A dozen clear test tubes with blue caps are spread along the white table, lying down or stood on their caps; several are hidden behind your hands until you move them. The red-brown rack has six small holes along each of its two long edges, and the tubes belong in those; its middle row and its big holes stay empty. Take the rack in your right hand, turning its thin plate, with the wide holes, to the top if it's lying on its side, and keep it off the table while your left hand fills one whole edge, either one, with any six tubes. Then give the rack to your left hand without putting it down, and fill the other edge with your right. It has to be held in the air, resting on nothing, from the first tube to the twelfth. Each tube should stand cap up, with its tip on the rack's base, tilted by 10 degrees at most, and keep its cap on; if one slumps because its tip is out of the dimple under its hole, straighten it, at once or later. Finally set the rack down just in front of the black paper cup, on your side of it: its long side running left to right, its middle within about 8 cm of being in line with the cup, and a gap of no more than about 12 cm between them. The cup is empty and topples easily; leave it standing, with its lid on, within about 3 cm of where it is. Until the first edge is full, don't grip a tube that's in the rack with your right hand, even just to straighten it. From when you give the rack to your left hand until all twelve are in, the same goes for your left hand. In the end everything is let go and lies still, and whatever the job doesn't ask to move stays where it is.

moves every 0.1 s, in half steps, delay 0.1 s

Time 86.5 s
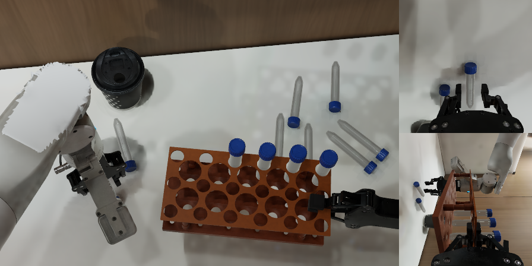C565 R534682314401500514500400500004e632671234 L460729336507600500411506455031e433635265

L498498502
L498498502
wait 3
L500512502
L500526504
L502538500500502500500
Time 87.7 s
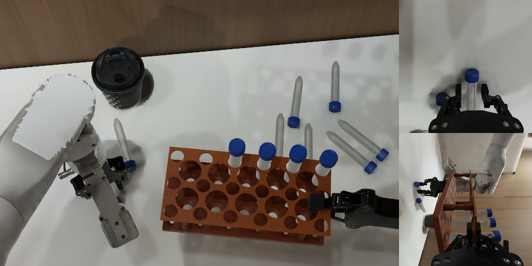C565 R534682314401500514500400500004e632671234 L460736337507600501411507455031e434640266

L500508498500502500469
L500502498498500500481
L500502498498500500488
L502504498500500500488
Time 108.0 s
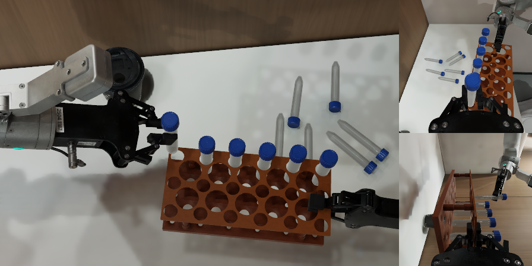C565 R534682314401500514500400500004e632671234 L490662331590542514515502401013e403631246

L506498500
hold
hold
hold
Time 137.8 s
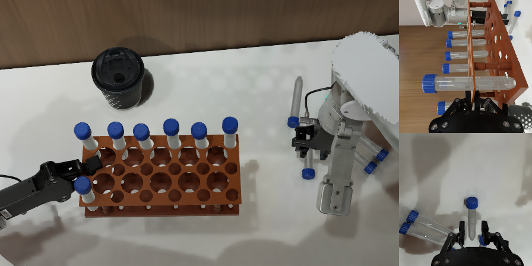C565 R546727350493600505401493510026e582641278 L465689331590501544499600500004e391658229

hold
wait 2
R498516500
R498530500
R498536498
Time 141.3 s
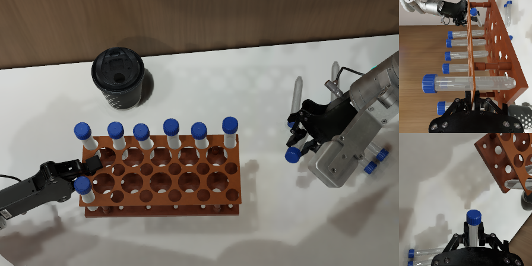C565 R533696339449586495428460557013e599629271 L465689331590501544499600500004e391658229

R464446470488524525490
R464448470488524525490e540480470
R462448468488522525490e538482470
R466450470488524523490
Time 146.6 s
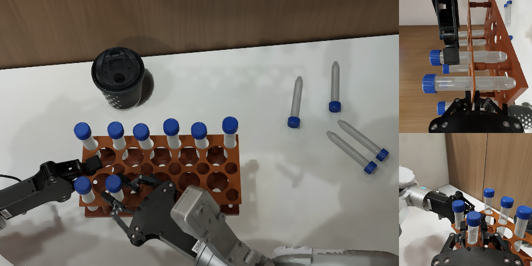C565 R471681319417507555555499583025e602655271 L465689331590501544499600500004e391658229

hold
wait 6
R523500483
R544500469
R558494470505494488500
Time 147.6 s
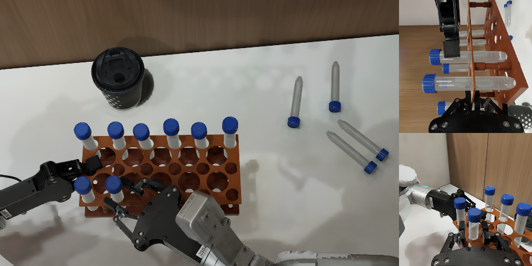C565 R475682315417507555555499584026e606653269 L465689331590501544499600500004e391658229

R560486472510486475500
R565478484514484471500
R567478490516482471500
R568484500516484471500
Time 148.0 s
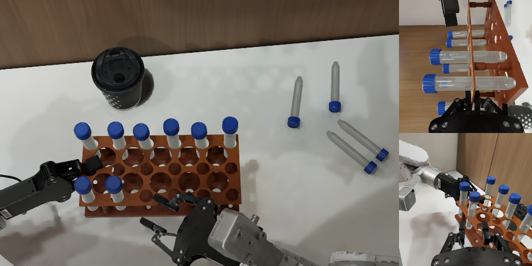C565 R487681310413520545542483589026e618646261 L465689331590501544499600500004e391658229

R570486506516484471500e549474449
R569490514514484469500e541480453
R569490522514486471500
R566490530516484471500
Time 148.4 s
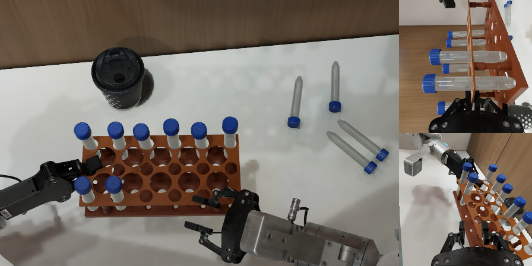C565 R499680311413534536526468591026e626641253 L465689331590501544499600500004e391658229

R566496532514484471500
R564498538514486471500
R562502540514486471500
R559504544514484471500
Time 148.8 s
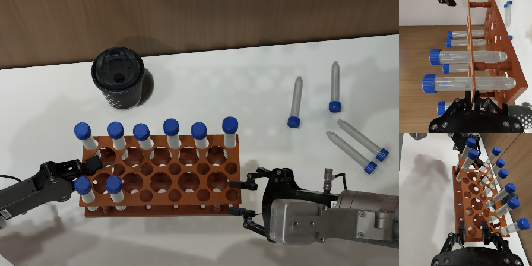C565 R512681316418550529505456590026e628636249 L465689331590501544499600500004e391658229

R553504543516482471500
R549506547516484469500
R547510549514484469500
R545510551514482471500e476492527
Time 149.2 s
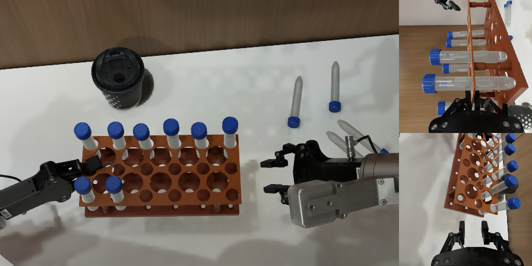C565 R523684325428564525483448584026e626632252 L465689331590501544499600500004e391658229

R543512553514484471500e474494528
R537518552512484471500
R533522552512482471500
R530522556514482471500
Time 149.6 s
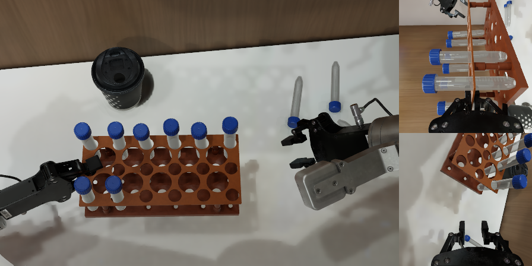C565 R532689336442578522457447573026e619630259 L465689331590501544499600500004e391658229

R528524556514484471500
R525528556512484469500
R521532555512482469500
R517536553512482471500
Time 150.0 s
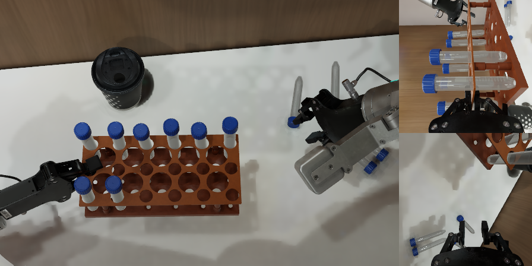C565 R538694348458587524437452561026e609628266 L465689331590501544499600500004e391658229

R515540553512484471500
R511542551512484469500
R507544549512482469500
R503548546512482471500e442524528
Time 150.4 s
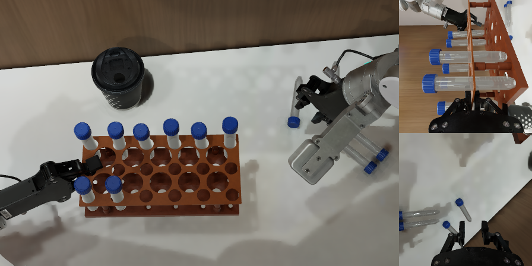C565 R541702359475593528420464547026e597629272 L465689331590501544499600500004e391658229

R501552544512482471500e444528525
R498554538512482471500
R498556534512482471500
R499534518507490482500
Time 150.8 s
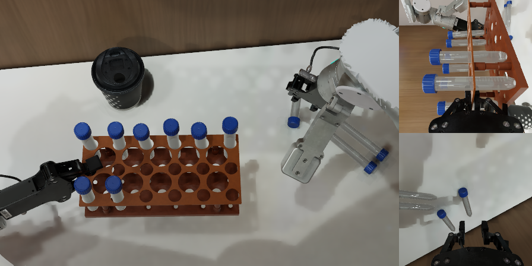C565 R541712367489593534409477535026e586633277 L465689331590501544499600500004e391658229

R499532512505492484500
R501534520509490483500
R495540514507488482500
R499522508503494490500
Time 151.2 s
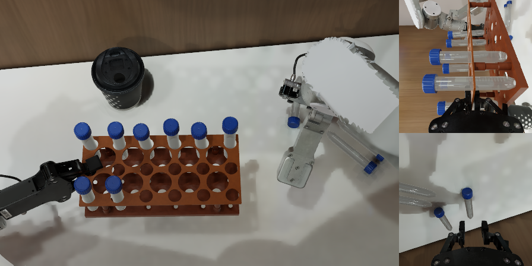C565 R541720371500592539404489525026e579637279 L465689331590501544499600500004e391658229

R500518506503496492500
R501518508505496490500
R500522504505494490500
R500516506504496494500
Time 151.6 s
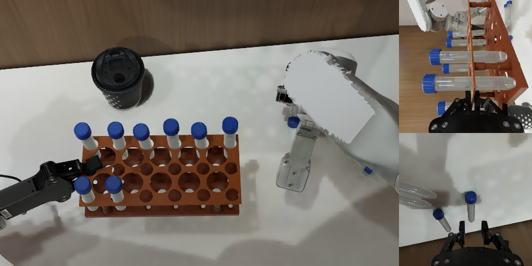C565 R541723372504591541403494522026e576639279 L465689331590501544499600500004e391658229

R500514504502496494500
R500514504502496494500
R500514504502496494500
R500514504502498494500
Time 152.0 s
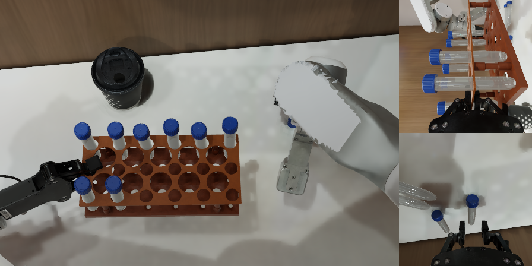C565 R541726373507590543402498519026e574640279 L465689331590501544499600500004e391658229

R500506502
hold
hold
hold
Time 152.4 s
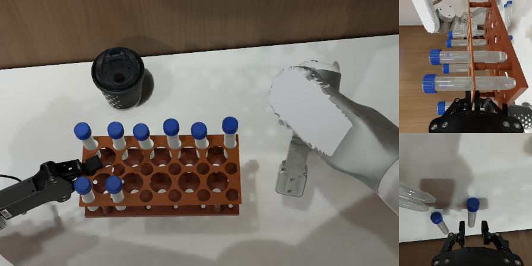C565 R541728373508590544402500518026e572642279 L465689331590501544499600500004e391658229

hold
R501512508
R503526514500502500500
R501538508
R500538506
R500530504
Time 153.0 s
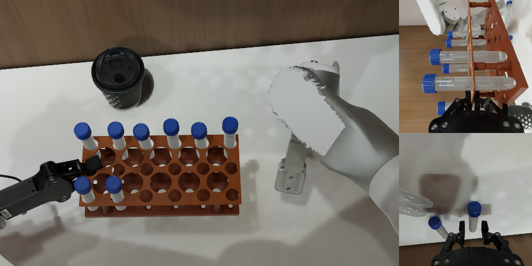C565 R542733376509589544402500519026e569646279 L465689331590501544499600500004e391658229

R498526502
R498514500500502500474
R498506498500502500474
R496502500500500500486
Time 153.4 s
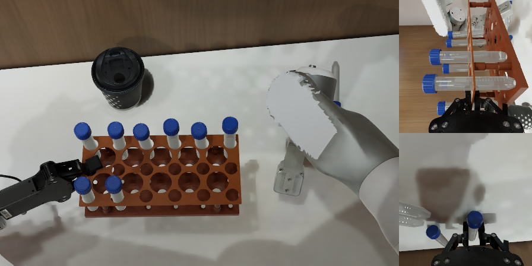C565 R542736376509589544402500520014e567649279 L465689331590501544499600500004e391658229

R496502500500500500488
R496502498500500502488
R498502498500500502488
R498488498
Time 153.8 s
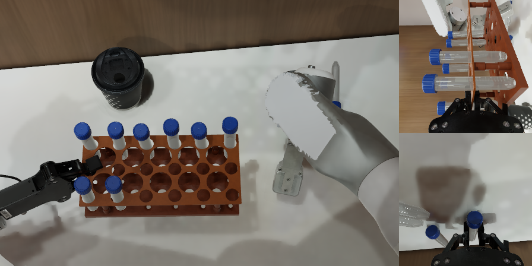C565 R542736376509589544402500520013e567649279 L465689331590501544499600500004e391658229

R498474498
R500448502
R502430506e524470502
R500450506e516486501
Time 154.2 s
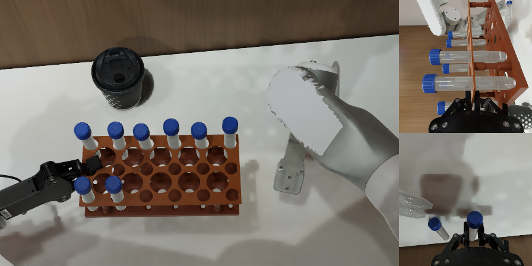C565 R542728376510589544402501520013e569645280 L465689331590501544499600500004e391658229

R498482504
hold
hold
hold
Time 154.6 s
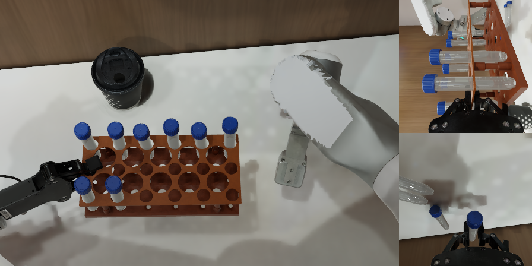C565 R542726376509589544402500520013e571643280 L465689331590501544499600500004e391658229

R497472486491508509490
R490446471485518521490
R484430469486522525490
R482436461486520525490
R479440455484520525490
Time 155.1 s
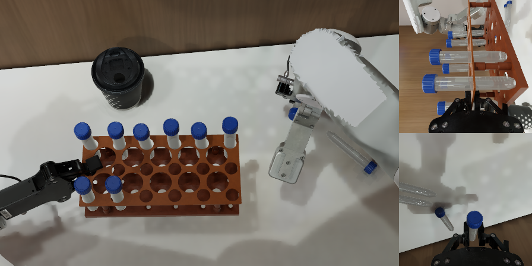C565 R540717369501594534406489533013e576639279 L465689331590501544499600500004e391658229

R479440455484522525490
R475440454484520525490
R477442454484520525490
R477442454484522527490
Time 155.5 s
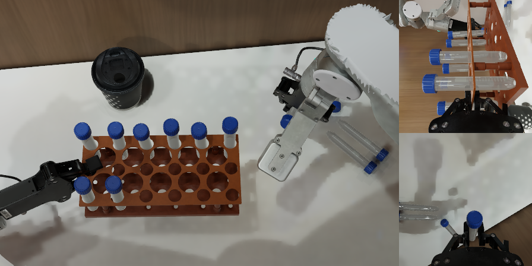C565 R535706359488597522415478549013e584634277 L465689331590501544499600500004e391658229

R475442452484522527490
R475444452484520525490e533462482
R473444452484520525490e531460482
R479444457485522521490
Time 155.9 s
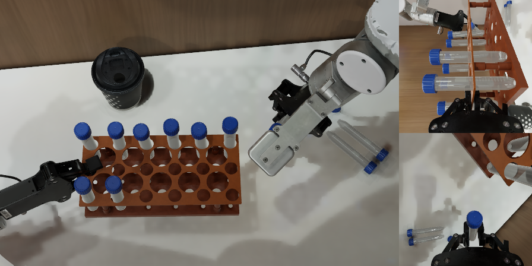C565 R529695348472595513430470564013e592629274 L465689331590501544499600500004e391658229

R475446454485520523490
R469444454484520525490
R469444454484522525490
R467446456484520525490e531476478
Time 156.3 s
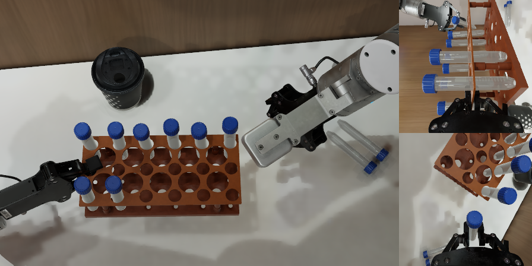C565 R523683338456589507449469580013e600625270 L465689331590501544499600500004e391658229

R465448456484520525490e529476478
R467450458485522523490
R461450457484520525490
R455452459484520525490
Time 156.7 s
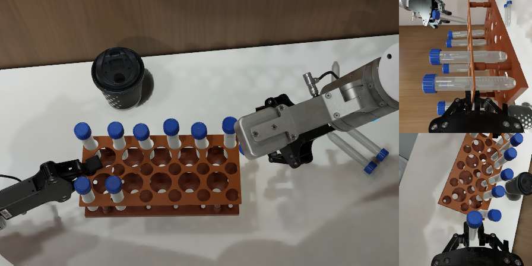C565 R514673329441580504468471590013e606623266 L465689331590501544499600500004e391658229

R453454459484520525490
R448460461484520525490
R444468464483520523490
R465486478489510513490
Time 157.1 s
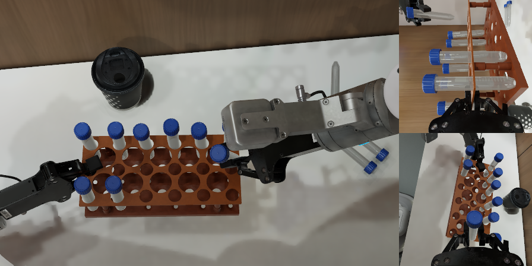C565 R503664321428569506487478597013e610625264 L465689331590501544499600500004e391658229

R461494481489510513490
R443492482485520521490
R459498483489512513490
R465510488489508511490
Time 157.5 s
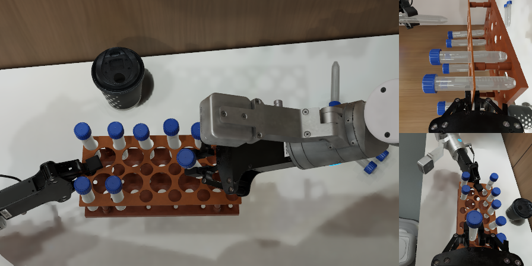C565 R495662318422562508498484599013e610628265 L465689331590501544499600500004e391658229

R456512495489512515490
R454518491489512515490
R474510492494506508490
R480512495494504506490
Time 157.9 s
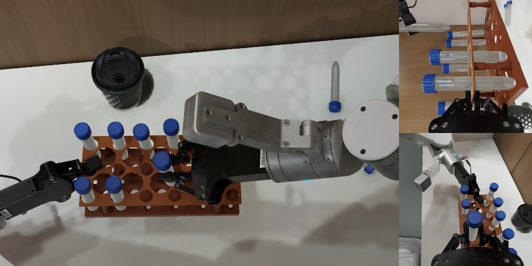C565 R488664318417554511507491599013e609633267 L465689331590501544499600500004e391658229

R478512499494506508490
R478516497494506508490
R482512497494504506490
R484510497496502506490
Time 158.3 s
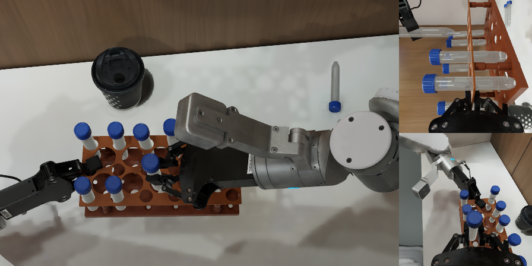C565 R484666318415551512512496599013e608636268 L465689331590501544499600500004e391658229

R486508499496504506490e496522506
R486510499496504504490
R484510497496504504490
R488508497
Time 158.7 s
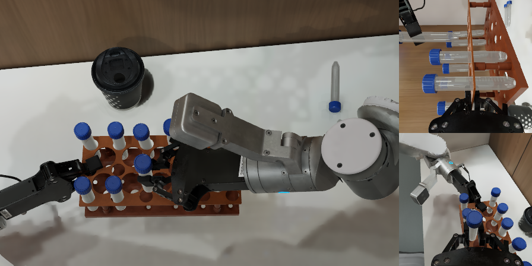C565 R481668318413548514515498599013e608639269 L465689331590501544499600500004e391658229

R494504496
hold
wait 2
R498508498
R500518500
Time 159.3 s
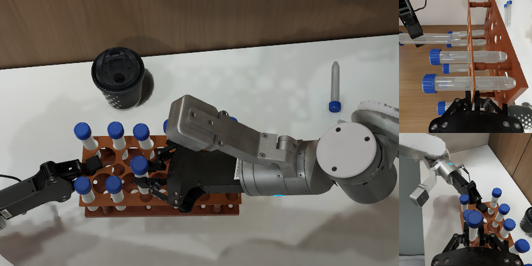C565 R481668318413547514515499599013e607640269 L465689331590501544499600500004e391658229

R500532500
R502540500
R502542500
R502538502
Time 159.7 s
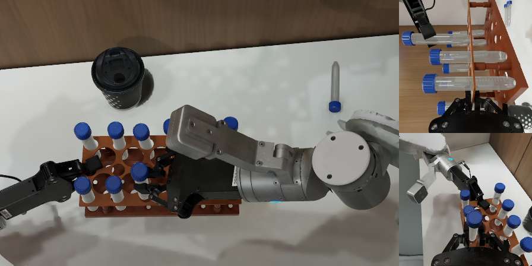C565 R480675318413547514515499599013e607642269 L465689331590501544499600500004e391658229

R502526502
R502522502
R502520502
R502522502
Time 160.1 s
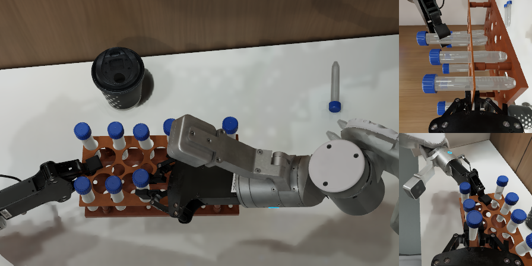C565 R480679318413547514515499599013e607644269 L465689331590501544499600500004e391658229

R502516502
R502516502
R502516502
R502518502
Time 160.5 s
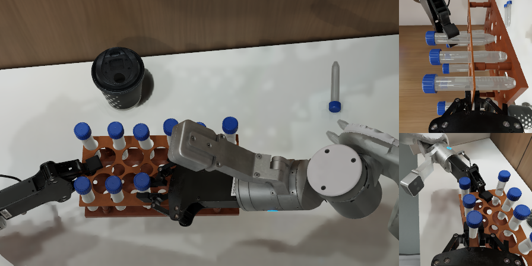C565 R480682318413547514515499599013e607645269 L465689331590501544499600500004e391658229

R502512500
R500506500500500500514e500512500
R500502500500500500514
R502504500498500500512
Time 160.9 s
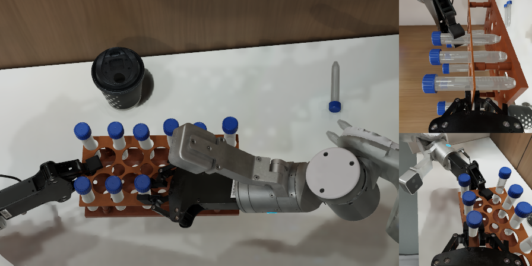C565 R480683318413547514515499599019e607647269 L465689331590501544499600500004e391658229

hold
hold
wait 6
R528500496
R555500491
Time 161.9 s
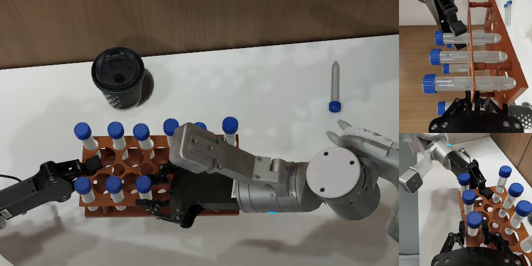C565 R482684318413547513515500599026e608647268 L465689331590501544499600500004e391658229

R569492492509492491500
R569482492517482481500
R544478499515488487500
R546484505513488485500
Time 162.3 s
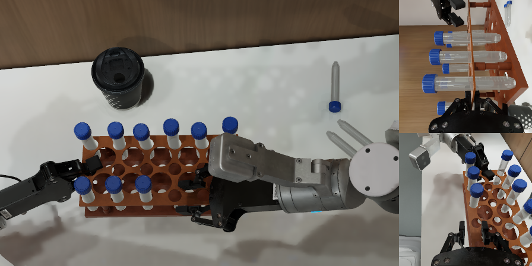C565 R495682317416554511507491599026e616643263 L465689331590501544499600500004e391658229

R560490500515482479500
R546486509513490487500
R545490513513488487500
R561496516517482479500
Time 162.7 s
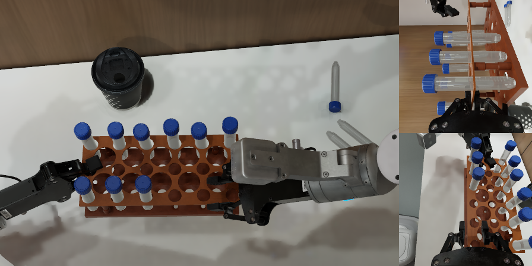C565 R504682316422562507496484599026e618639261 L465689331590501544499600500004e391658229

R545492519513490485500e504492494
R541496523513488487500e500496500
R552504527515482481500
R539500525513488485500
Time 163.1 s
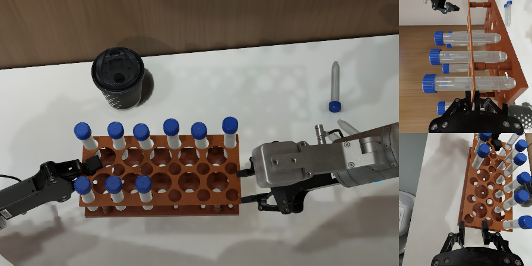C565 R516682320430571505482476595026e618636261 L465689331590501544499600500004e391658229

R534500528513488485500
R548508537515482481500
R534504530513488487500
R530508534513488485500
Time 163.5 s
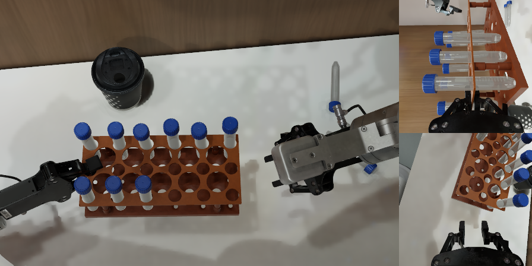C565 R525684326439579506470470590026e616634262 L465689331590501544499600500004e391658229

R539514543517480479500
R530506534511488485500
R528508534511488485500
R535516546517480479500
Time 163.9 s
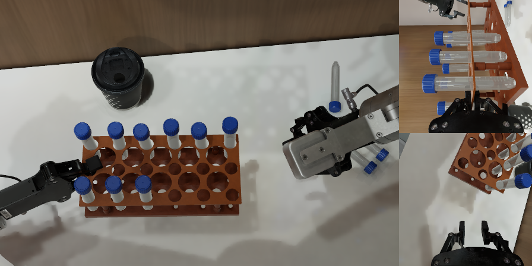C565 R533687334449586508455466582026e612631264 L465689331590501544499600500004e391658229

R526512536513488485500e477474511
R524512536511488487500e473472510
R535516548517482479500
R526514538513488485500
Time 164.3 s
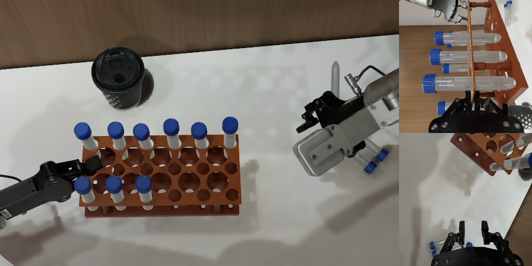C565 R539690342458590511443465574026e608628267 L465689331590501544499600500004e391658229

R520514535511486485500
R529524548515482479500
R520520533511488485500
R520522535511488485500e469488512
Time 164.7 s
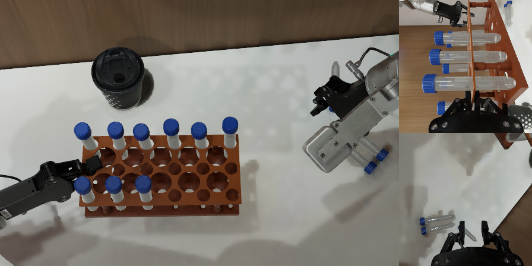C565 R545694351469594516431466564026e602627270 L465689331590501544499600500004e391658229

R525530548515480479500e459488515
R520518535511486485500
R518520535511488485500
R525534548515482479500
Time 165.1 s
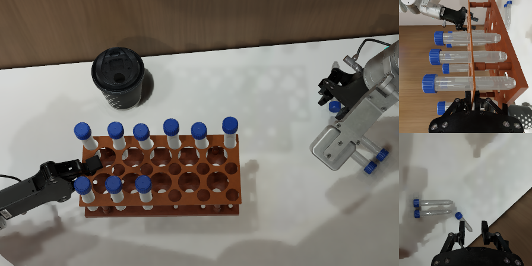C565 R550699358478595522421469554026e596627272 L465689331590501544499600500004e391658229

R514528533511486485500
R514530531511488485500
R519538543515482481500
R512534529509486485500
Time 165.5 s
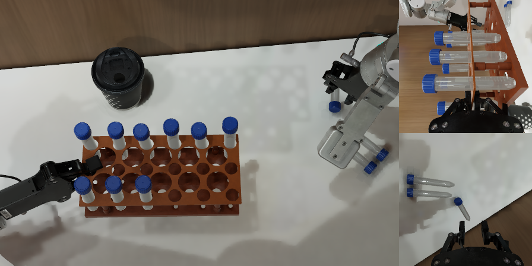C565 R554705367487595530413475542026e591629275 L465689331590501544499600500004e391658229

R512536527509486485500
R516542539515480479500
R510538525509486485500
R505538518509488487500
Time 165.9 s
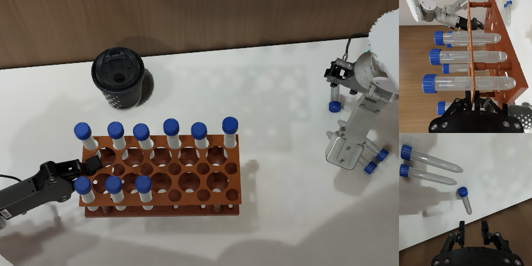C565 R558712374496593537406484530026e586634277 L465689331590501544499600500004e391658229

R508540527513486485500
R505544520509486485500
R501524510505492490500
R499520508505494492500e500518502
